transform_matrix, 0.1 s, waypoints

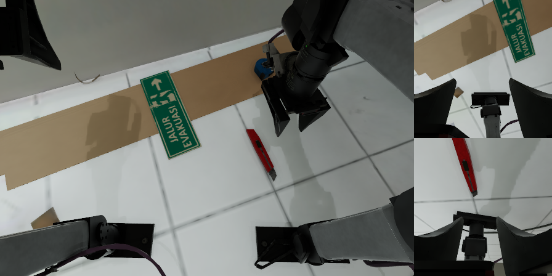R 250 -188 146, -10 0 -99, 26 -97 -3, 54. L 270 269 327, 48 0 -88, 0 -100 1, 87. Camera 61 -9 553, 36 2 -93, 2 -100 -1
right matrix: 0.961 0.258 -0.102 0.250 0.260 -0.966 0.002 -0.188 -0.098 -0.028 -0.995 0.146; gripper: 0.054
left matrix: 0.877 0.000 0.480 0.270 0.002 -1.000 -0.005 0.269 0.480 0.005 -0.877 0.327; gripper: 0.087

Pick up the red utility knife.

right matrix: 0.914 0.351 -0.202 0.238 0.344 -0.936 -0.071 -0.161 -0.214 -0.005 -0.977 0.090
